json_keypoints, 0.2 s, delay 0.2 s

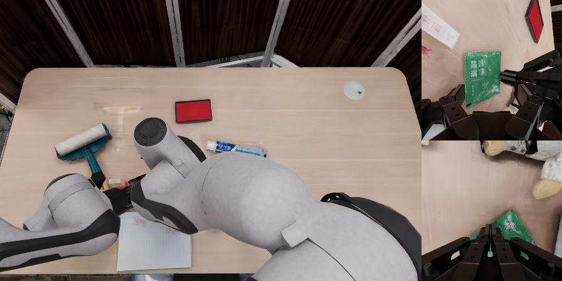R 477 104 34, 0 0 -100, -100 -8 0, 1. L 429 162 52, 48 -59 -65, 43 -49 76, 75. Camera 245 -23 901, 37 0 -93, 1 -100 0
{"right": {"points": [476.4, 103.6, 153.7, 487.2, 104.6, 33.7, 465.9, 103.0, 33.7]}, "left": {"points": [370.6, 232.2, 129.6, 448.9, 138.6, 87.6, 408.5, 185.2, 15.6]}}

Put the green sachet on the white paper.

{"right": {"points": [478.0, 105.6, 142.1, 488.4, 106.5, 22.1, 468.5, 105.1, 22.0]}, "left": {"points": [374.8, 231.1, 119.9, 452.4, 136.7, 78.5, 413.3, 184.0, 6.1]}}
